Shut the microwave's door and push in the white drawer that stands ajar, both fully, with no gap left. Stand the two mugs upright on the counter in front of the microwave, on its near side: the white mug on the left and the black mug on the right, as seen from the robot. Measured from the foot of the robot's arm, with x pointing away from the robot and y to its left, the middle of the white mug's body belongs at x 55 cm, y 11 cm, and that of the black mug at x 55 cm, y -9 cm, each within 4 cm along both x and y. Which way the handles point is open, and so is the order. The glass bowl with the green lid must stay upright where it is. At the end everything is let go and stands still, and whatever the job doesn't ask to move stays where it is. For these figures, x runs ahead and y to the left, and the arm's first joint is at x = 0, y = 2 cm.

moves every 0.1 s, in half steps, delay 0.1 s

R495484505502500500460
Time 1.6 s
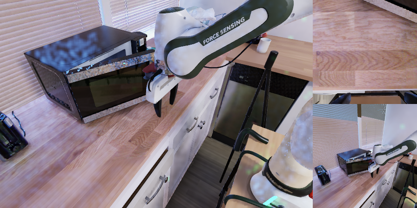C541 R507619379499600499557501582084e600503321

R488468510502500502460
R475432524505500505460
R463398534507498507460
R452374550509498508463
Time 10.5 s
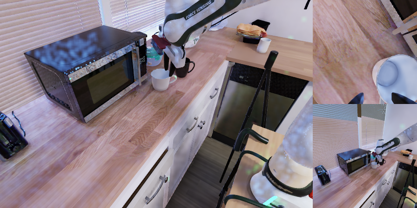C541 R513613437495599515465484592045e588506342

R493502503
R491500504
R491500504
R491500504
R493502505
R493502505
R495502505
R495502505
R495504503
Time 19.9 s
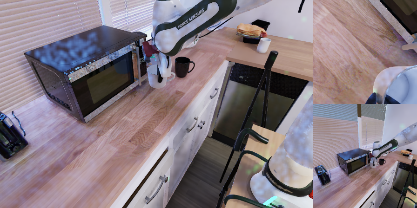C541 R501617423495599512485487598006e585506341

R454482341505560493495
R443490355507560493495
R431498367507562493495
R416506379507562493495
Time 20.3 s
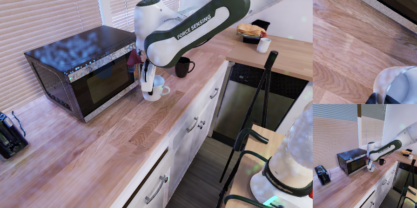C541 R491615397500599512515488598006e586504333

R402512389507562495495
R394522410505560495495
R392534425505558495495
R414556458503540492495
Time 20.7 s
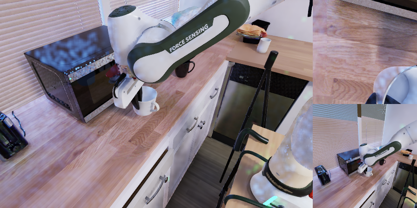C541 R479616376504599512544487589006e582505333

R435576480503524492495
R459576503505512493495
R473568513507508495495
R479552516507504497495
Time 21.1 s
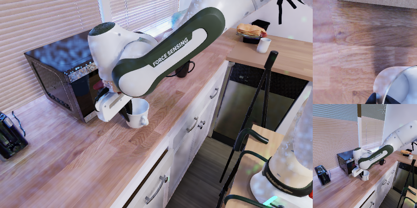C541 R471625370508599510554488583006e573509338

R483538515508504499495
R485522518508502499495
R487514518508502499495
R487510518508502499495
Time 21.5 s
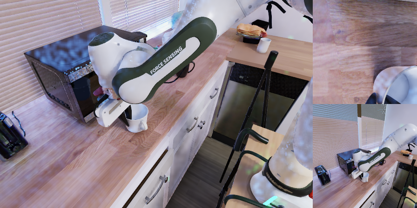C541 R471630369508599509555488583006e570511340

R489508518508502499495
R489508518508502499495
R489508516509502497495
R488508512506502499495
R489508506
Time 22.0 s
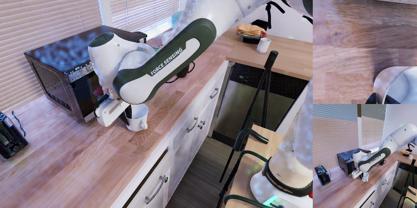C541 R470631371509599512555486582006e569511340

R491506503
R496502501
hold
hold
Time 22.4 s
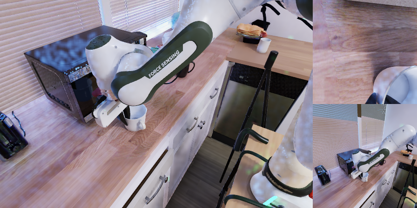C541 R469631372508599512555485582006e568512341

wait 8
R502500498500500498540
R502500498500500498540
R502500498500500498529
R502500498500500498509
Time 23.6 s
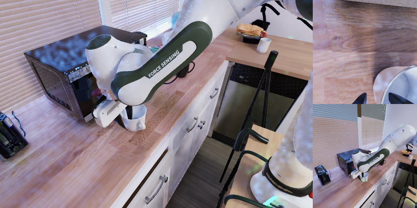C541 R469631372508599512555485582040e568512341

hold
hold
hold
R499478496
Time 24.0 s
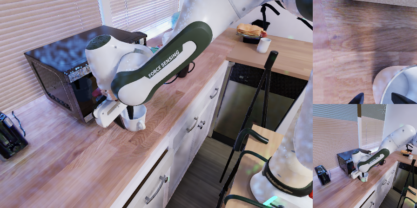C541 R469631372509599513555485582044e568512341

R495456493
R494422491
R496394489
R523390520497500504500
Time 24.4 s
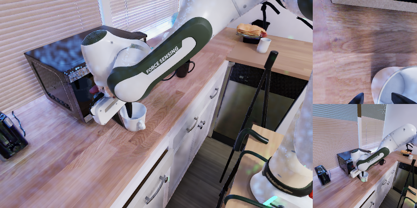C541 R468626372510599514555483582044e569511340

R550400552493500505500
R579422592489500506500
R598440621489500506500
R610456634486500508500
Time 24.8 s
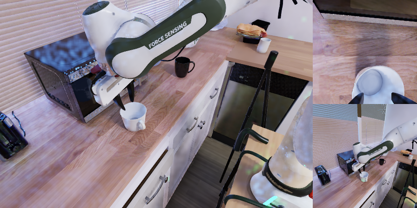C541 R472612382509598514556483581044e575508337

R614466633486500508500
R611474626486498508500
R608480623488498508500
R604488622488498508500
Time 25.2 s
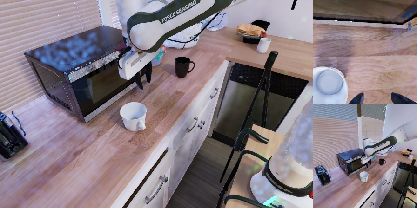C541 R488606406508599511556486581044e582506338

R602494622488498510500
R597498625488498512500
R590500632490498512500
R583506637490498512500
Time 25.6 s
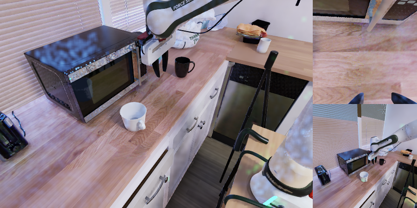C541 R506605426508599508556489582044e585506341

R578516642490498512500
R571526647490498512500
R571532649488498512500
R560532639490498512500
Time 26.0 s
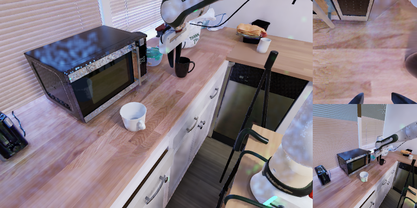C541 R522605446506600505556493582044e586508348

R552530625490498512500
R533522596490498510500
R521516573492498509500
R502510543494498509500
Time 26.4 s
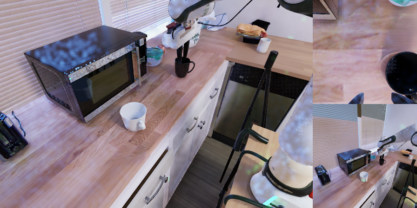C541 R533609464504600502557496582044e583512358

R492504523494498509500
R488502510494498509500
R489502504494498509500
R489502504496498509500
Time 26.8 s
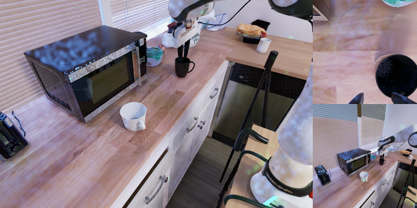C541 R534610467505600502557496582044e582514361

R489504504496498509500
R493504505497498508500
R497504508
R499504506
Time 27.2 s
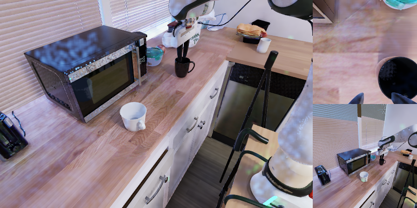C541 R532610467501600500556499583044e582514362

hold
hold
hold
R498498498
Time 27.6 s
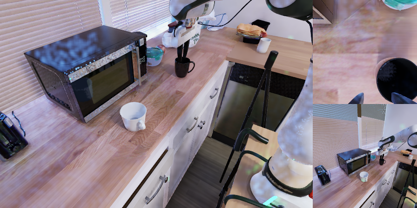C541 R532610468500600499556500583044e582515363

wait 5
R495512507
R487524516
R484546521
R481564527
R483576525
R486580522
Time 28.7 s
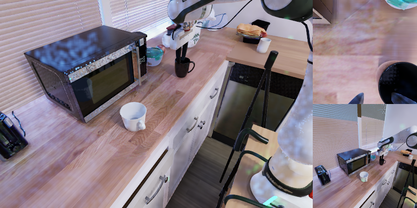C541 R531615469501600499555501583044e581517365

R491570517
R492558511
R495536507
R495518505
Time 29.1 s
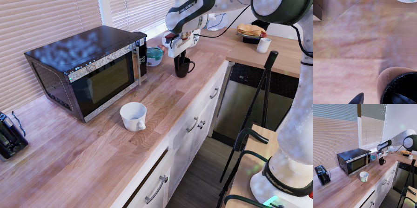C541 R530626471501600498555501583044e579520369

R497506504
R497502504
R498502502
R498502502
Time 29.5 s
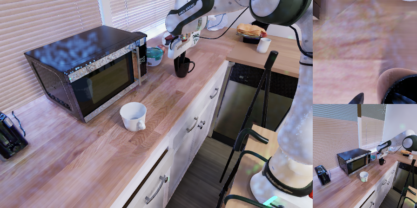C541 R530627471501600498555501583044e578521370

hold
hold
R501504496
R501502496
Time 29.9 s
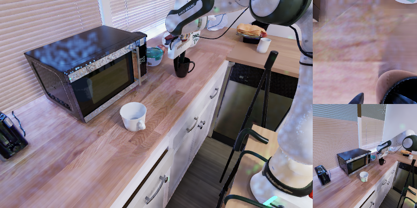C541 R529627472500600500556500583044e578521370

hold
hold
hold
hold
R500498498500502500460
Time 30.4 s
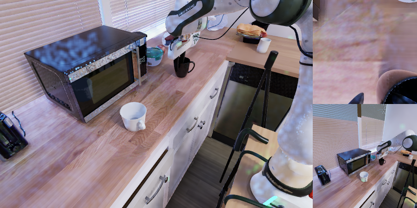C541 R529628472500600499556500583044e578521370

R500498498500502500460
R500498498500500500471
R500498498500500500491
R501500496500500500495
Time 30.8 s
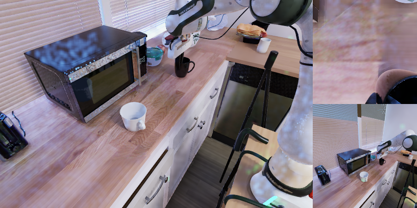C541 R529627472500600500556500583006e578521369

R501500496500500500495
R501500496500500500495
R501484496
R501466496
R501442496
R500416498
R502410498
R500412500
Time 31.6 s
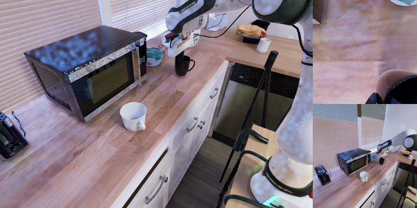C541 R529623471500600500556500583006e579520368

R500436502
R499458504
R499476504
R499482506
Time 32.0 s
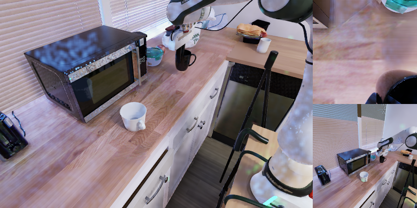C541 R530616471499600500556500583006e580517366

R499484506
R499482506
R499484508
R499488508
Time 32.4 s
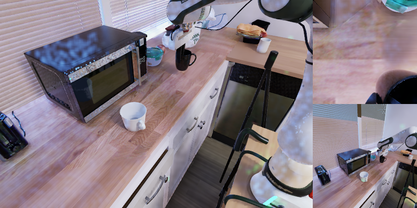C541 R530615471500600500556500583006e580517366

R499494506
R499500504
R501504504
R502506502
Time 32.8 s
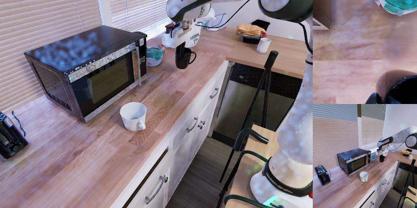C541 R529613471500600500556500583006e580517366

R501506504
R501506504
R499504504
R499502504
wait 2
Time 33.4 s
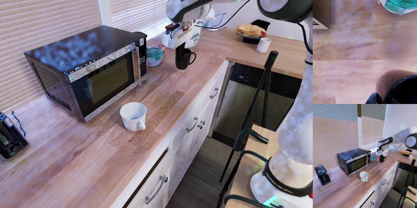C541 R529614471500600499556501583006e580518366

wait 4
R493498482
R482494466
R463488426
R447482389
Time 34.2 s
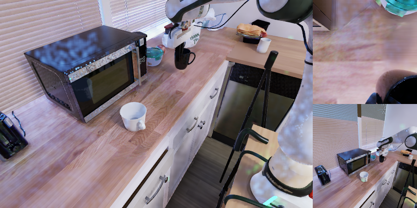C541 R527613470500600499557500582006e580517365

R437478354
R435476334
R438480326
R444488327
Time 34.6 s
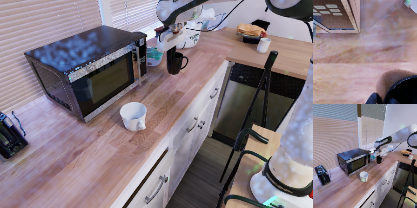C541 R515612454500600497557502582006e579514358

R447502332506498499495
R450512337506498499495
R458524352506498499495
R465532370506496499495
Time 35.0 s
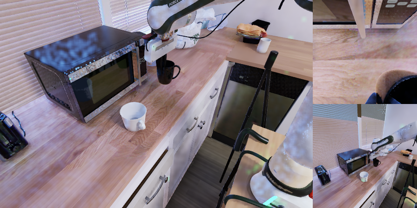C541 R502612430499600497557503582006e581509349

R483548405508496499495
R497562438508498499495
R512560468508498499495
R519554483506498499495
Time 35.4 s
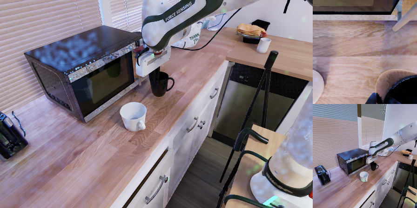C541 R496620416499600497557503582006e580508345

R516542493506498499495
R511536498
R508524499
R508516499
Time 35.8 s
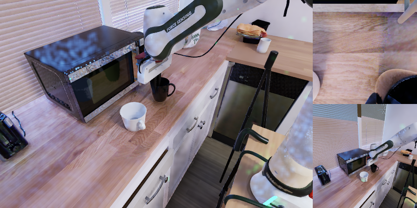C541 R497626415499600498557502582006e580508345

R508510499
R509506497
R509504497
R507502495
